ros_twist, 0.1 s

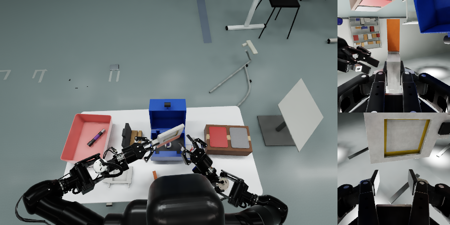R 350 -73 323, 67 62 42, -69 73 2, 49. L 356 63 291, 45 -89 -12, 89 44 7, 19. Camera 32 2 1157, 49 -1 -87, -3 -100 -1

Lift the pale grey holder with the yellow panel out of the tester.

right_twist: {linear: {x: 0.065, y: 0.000, z: -0.034}, angular: {x: -1.19, y: -0.06, z: 0.18}}
right_gripper: {position: 0.050}
left_twist: {linear: {x: 0.091, y: -0.019, z: -0.012}, angular: {x: 1.13, y: -0.46, z: -0.14}}
left_gripper: {position: 0.000}
